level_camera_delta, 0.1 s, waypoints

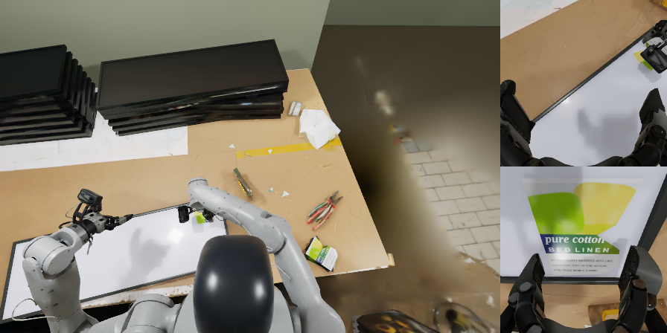R -191 1104 333, 0 100 0, -25 0 97, 89. L -487 871 278, 33 58 74, 92 -2 -40, 121. Camera 1129, 0 89 46, 100 0 0

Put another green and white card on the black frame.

R505490500500500501499
